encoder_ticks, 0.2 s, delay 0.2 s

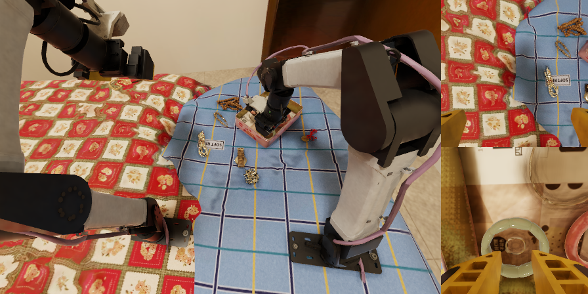R joints 23 114 78 -48 -3 -28, 351 -75 38, 7 8 -99, 78 -63 0, 27. L joints 13 78 101 -86 7 10, 274 271 306, 46 -2 -89, 1 -100 3, 94. Camera -57 -5 562, 52 13 -84, 12 -99 -8
2307,3345,2936,1497,2018,1725,27,2193,2939,3197,1070,2128,2164,94

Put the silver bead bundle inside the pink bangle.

2307,3362,2935,1495,2019,1725,27,2193,2939,3197,1070,2128,2164,94
